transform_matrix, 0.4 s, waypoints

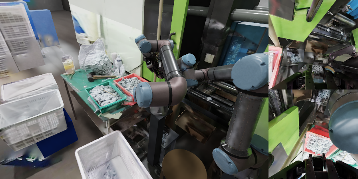R 58 379 283, 6 74 -67, -95 -17 -28, 29. L 54 386 288, 33 -39 -86, 3 -91 42, 28. Camera -730 -274 823, 52 65 -56, 78 -63 0
right matrix: 0.318 -0.946 0.063 0.058 -0.647 -0.168 0.744 0.379 -0.693 -0.277 -0.665 0.283; gripper: 0.029
left matrix: 0.945 0.033 0.326 0.054 0.167 -0.905 -0.391 0.386 0.282 0.424 -0.861 0.288; gripper: 0.028

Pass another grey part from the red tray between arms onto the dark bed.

right matrix: 0.318 -0.946 0.064 0.058 -0.647 -0.167 0.744 0.380 -0.693 -0.277 -0.666 0.283; gripper: 0.018
left matrix: 0.945 0.033 0.326 0.054 0.166 -0.906 -0.389 0.387 0.283 0.422 -0.862 0.287; gripper: 0.041
